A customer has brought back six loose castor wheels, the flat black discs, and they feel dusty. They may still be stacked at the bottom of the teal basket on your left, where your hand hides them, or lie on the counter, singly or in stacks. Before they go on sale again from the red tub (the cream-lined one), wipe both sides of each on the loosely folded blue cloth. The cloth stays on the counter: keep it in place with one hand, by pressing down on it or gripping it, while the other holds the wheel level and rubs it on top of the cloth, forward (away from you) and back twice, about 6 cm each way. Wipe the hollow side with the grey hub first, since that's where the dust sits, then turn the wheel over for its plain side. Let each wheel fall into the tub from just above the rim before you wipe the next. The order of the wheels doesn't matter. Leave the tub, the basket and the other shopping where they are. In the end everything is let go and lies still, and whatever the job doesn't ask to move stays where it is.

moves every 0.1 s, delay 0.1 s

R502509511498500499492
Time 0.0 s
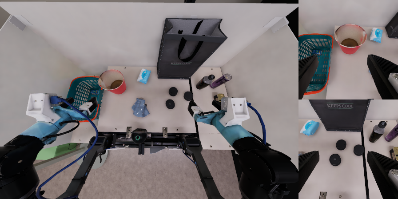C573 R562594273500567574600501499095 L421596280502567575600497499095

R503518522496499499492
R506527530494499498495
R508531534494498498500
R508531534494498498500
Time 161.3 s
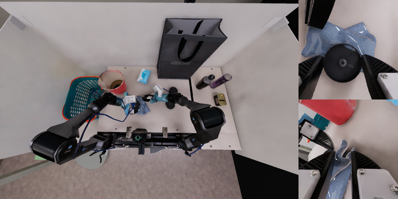C573 R489659302412545517545566560029 L471665286552585504513496401072

R497506492499497498500 L496496488505498500490
R497506492499497498500 L496496484503500501490
R497506492499497498500 L498497483
R497506492499497498500 L499497482
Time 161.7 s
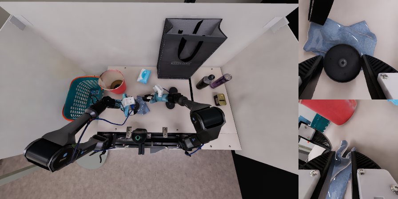C573 R489659302412545517545566560029 L469665284552585511518501402072

R497506492499497498500 L500498483
R497506492499497498500 L500498483
R497506492499497498500 L500498484
R497506492499497498500 L500499485
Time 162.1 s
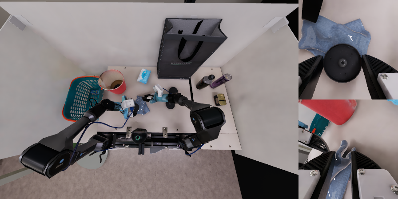C573 R489659302412545517545566560029 L469665280551585511518502402072

R497506492499497498500 L500499485
R497506492499497498500 L501498487
R497506492499497498500 L501498489
R497506492499497498500 L502498491
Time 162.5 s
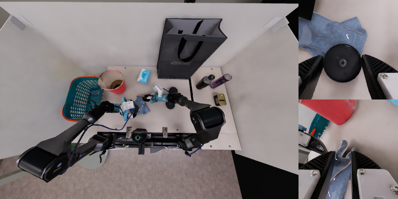C573 R489659302412545517545566560029 L468665279551585511518502402072

R497506492499497498500 L502498492
R497506492499497498500 L502497492
R497506492499497498500 L502497493
R497506492499497498500 L502498493
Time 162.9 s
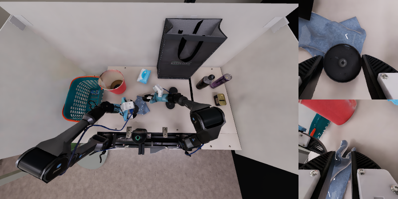C573 R489659302412545517545566560029 L468665278551585511517502402072

R497506492499497498500 L501498495
R497506492499497498500 L501498497
R497506492499497498500
R497506492499497498500
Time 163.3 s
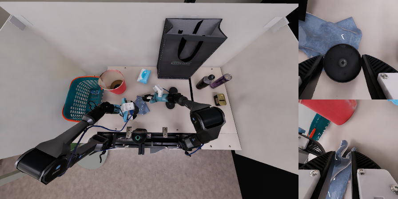C573 R489659302412545517545566560029 L469665276551585509516501401072

R497506492499497498500 L500499502
R497506492499497498500 L500499503
R497506492499497498500 L500499503
R497506492499497498500 L500499503
R497506492499497498500 L500499502
R497506492499497498500 L500499502
R497506492499497498500 L500499502
R497506492499497498500 L500499502
R497506492499497498500 L498492502
R497506492499497498500 L495485501
R496504490499497498500 L496478501
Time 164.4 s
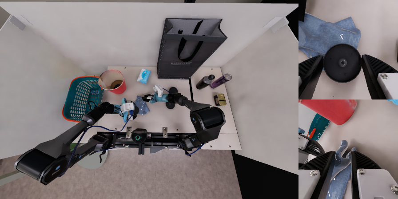C573 R489659302412545517545566560029 L468663276551585509515501401072

R496503487499497498500 L497474501
R497502486499497498500 L499471501
R497500485500497498500 L499470501
R497493487500497498500 L499471501
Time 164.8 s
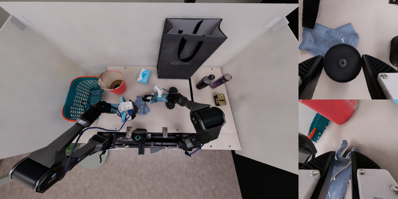C573 R488659301412545516545566560029 L468655276552585509514502401072

R498486491 L499473501
R499477496 L501474503500496496490
R499467501 L504474505500493493490
R494455506499500504540 L507471508500489489490
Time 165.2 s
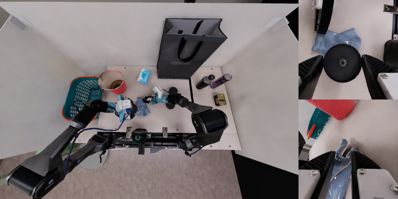C573 R490659298415550513548566558029 L468647276553584510517501401072

R488444511498502508540 L510468510499486486490
R482433514495505513540 L512464512499484483490
R478428513493506515533 L512461514499483481490
R475425509490505517520 L511458515499483480490
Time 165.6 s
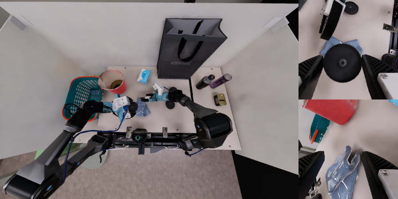C573 R488650302414549516550572549086 L472637278563575518531496405072

R474422505489504519508 L510455516499482479490
R474420502487504520500 L508452517499482478490
R475418499486504520500 L506450518499482478490
R476415497485503521500 L502448519500483477490
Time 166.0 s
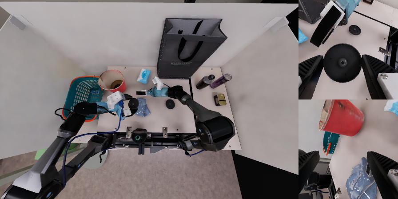C573 R483636306410540517544584532094 L475624282574561528546485412072

R482430494491501517500 L501462515501488484490
R483429492491500518500 L500461515501488484490
R483425490489499519500 L498456514500487482490
R482415488486499521500 L496447515500485478490
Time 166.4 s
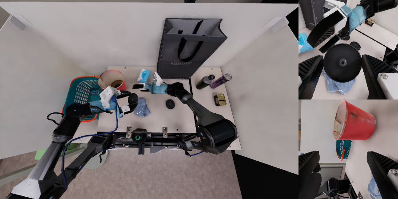C573 R479624307407532517535592516094 L476613285579548537553476419072

R486427487491498517500 L496459512501488483490
R488426484491497517500 L494458511501489483490
R488422482489497518500 L492455510501488481490
R490431483492497516500 L493463509501490485490
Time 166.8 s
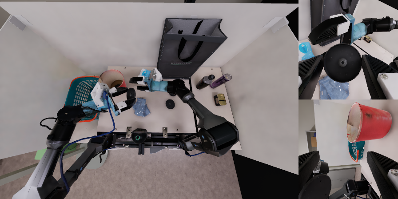C573 R476612307404524517524597500094 L475600288582533547557465426072

R491426480491496517500 L491458507501490482490
R492421478489495518500 L488454506501490480490
R493431479492495515500 L490464505501492484490
R493428475491494516500 L488460504501492482490
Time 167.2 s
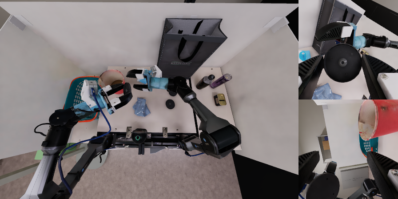C573 R473599306402515516513598486094 L473588289582518555557455431072

R493425472489493516500 L485455505501491480490
R494421469486492516500 L482450506501490478490
R497433470492493514500 L487462504501493484490
R498435468492492513500 L485463504501493484490
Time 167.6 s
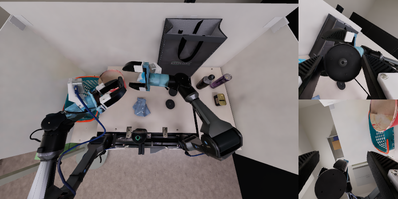C573 R471587304401508514503595470094 L470576290579503561552444435072

R499439469493492512500 L484466504501493484490
R499437468492492512500 L482465503501493484490
R500446470496492510500 L487474502501494488490
R501455472500493508500 L492484502501496493490
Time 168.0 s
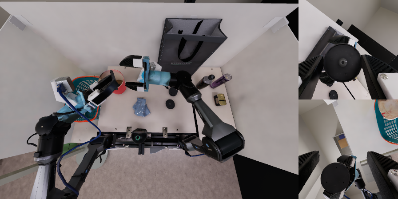C573 R471579302401503512498591459094 L466568291575493566548437439072

R501463475503494507500 L495490502501498496490
R502466476504494506500 L497493502
R502466476504494506500 L498494502
R502466477504494506500 L497495502
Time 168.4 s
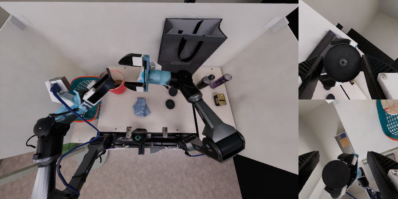C573 R471578300401502511497591458094 L466566291574491567547436439072

R501471480504495505500 L498496502
R501481487503497504500 L498497501
R500492494 L499498501
hold
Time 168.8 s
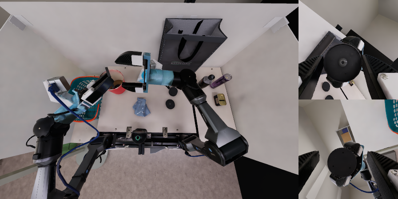C573 R471570295400497507495592462094 L465565292574489567546436439072

hold
R500502501
R500502501
R500502501
R500502501
R500502501
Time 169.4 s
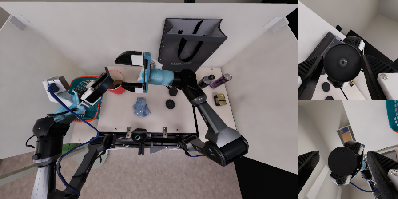C573 R471570295400497507495592462094 L465565292574489567546436439072

hold
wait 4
R495496497 L499499500
R491493493499500499500 L498499500500499501490
R489491491 L498499500
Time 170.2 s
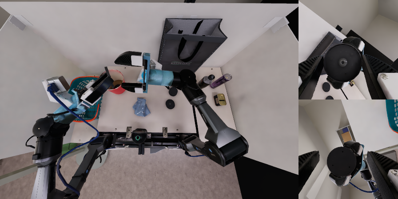C573 R469570295400497506495592461094 L465565292573489567547436439072

R490490492
R492491493
R493493495 L500502500
R494494496 L500502500
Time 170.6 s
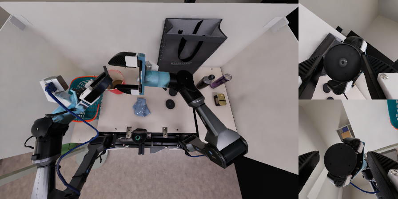C573 R466568292400497506495592460094 L464564292573489568547437439072

R494495497
R494495497
R495495498
R497496499
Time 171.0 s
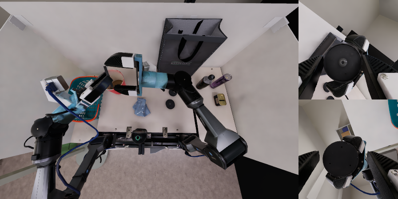C573 R464567291400497506495592460094 L464565292573490568548436440072

R498496500
R499497500
R500498500
R500498501
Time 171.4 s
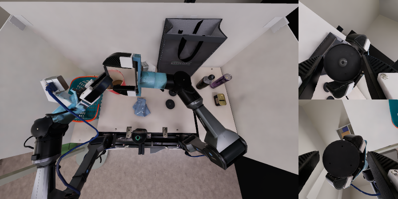C573 R463567290400497506495592461094 L464565292573490568548436440072

hold
R500498501
hold
hold
hold
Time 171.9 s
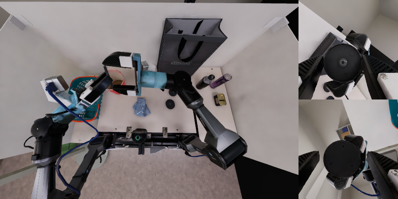C573 R463566291400498507495592461094 L464565292573490568548436440072

hold
R500500500499500500461
R500500500499500500461
R500500500500500500475
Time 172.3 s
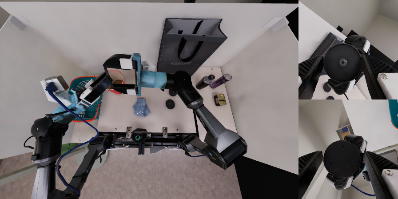C573 R464566291400498507495592461074 L464565292573490568548436440072

R500501499500500500483
R500501499500500500483
R500501499500500500483
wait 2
L500500500500500500515
L500500500500500500515
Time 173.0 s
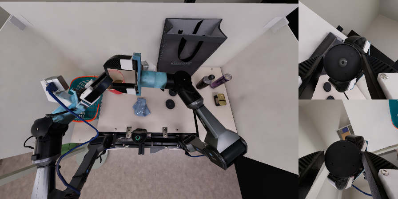C573 R464566291400498507495592461074 L464565292573490568548436440074

L500500500500500500511
hold
R501498501
R501498501
hold
R503499501 L497500499
R506500502 L494499497
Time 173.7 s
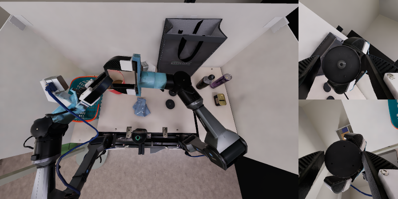C573 R463567290400498507496592461074 L464565292572490568548436440085

R511502504 L492498495
R515503506 L493497492
R516503507 L496497491
R517503507 L499497492
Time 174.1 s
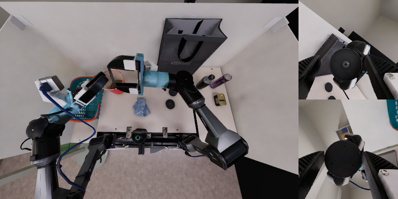C573 R467568292400499507496592461074 L460564292571490569548436441085

R514510500503498498490 L502501499501503502460
R511517493507497494490 L503504506500503503460
R506526485512496490490 L505510512499504506460
R504534481516496487490 L506516518498504508476
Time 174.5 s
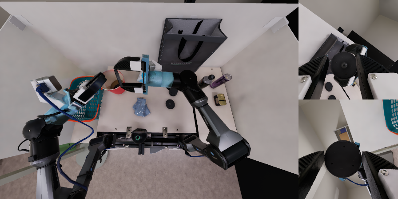C573 R471572292400503506501594467074 L460564293573491568549437440040

R500540480518495485490 L510524519497506510488
R497543479519494484490 L513529519497507511500
R497530485513495489490 L510522512498505509500
R497530487513495489490 L512525510498505509500
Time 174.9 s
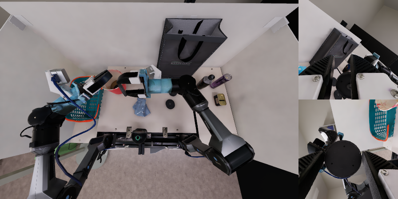C573 R470584285402518501518597486074 L462572299577501564551439440029

R497534487515495487490 L514528510498506510500
R498527491512497490490 L511522507499505509500
R498531491513496489490 L511527508498506510500
R499535491515495488490 L513532508498507511500
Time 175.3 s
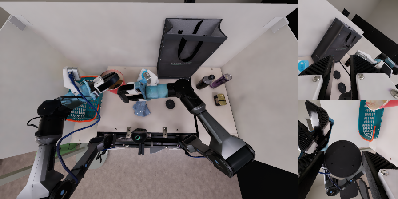C573 R470592281404529498529596501074 L466580301580509559552441438029

R501542490518493486490 L517538507497509512500
R503545489519492485490 L518542506497510513500
R505545490519491485490 L518543504497511514500
R506543491519490485490 L518544503497511514500
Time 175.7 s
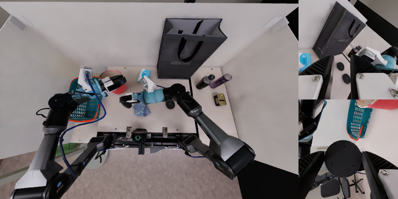C573 R470605277410544497543588522074 L471592304584521550553445435029

R508542491519490486490 L518543501498512513500
R510542491519489486490 L518543499498512513500
R511541492519489486490 L517543498498512512500
R512539493519488486490 L517543496498512512500
